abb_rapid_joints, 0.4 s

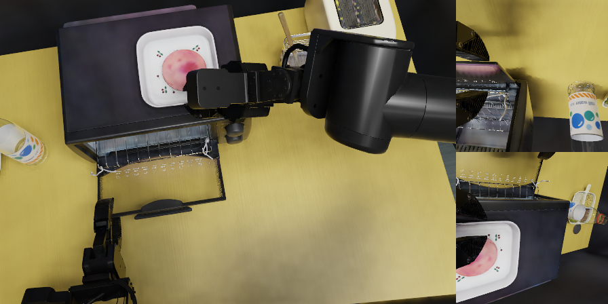R joints -54 -35 72 -118 -26 56 17, 443 63 262, 33 58 -74, 94 -12 33, 20. L joints 40 26 -12 -113 110 -18 5, 304 266 94, 83 -3 -56, 56 -2 83, 40. Camera 162 57 977, 24 -5 -97, -19 -98 0
T_ROB_R: MoveAbsJ [-54.5,-34.7,71.8,-118.4,-26.1,56.3,16.7], vmax, fine, tool0;
T_ROB_R: g_MoveTo 20.2;
T_ROB_L: MoveAbsJ [40.4,26.2,-12.1,-113.1,109.6,-18.4,5.4], vmax, fine, tool0;
T_ROB_L: g_MoveTo 40.2;

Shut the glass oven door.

T_ROB_R: MoveAbsJ [-44.7,-41.9,62.6,-121.3,-31.2,55.1,7.4], vmax, fine, tool0;
T_ROB_R: g_MoveTo 25.6;
T_ROB_L: MoveAbsJ [39.4,26.9,-9.8,-122.2,107.8,-19.8,15.1], vmax, fine, tool0;
T_ROB_L: g_MoveTo 69.8;
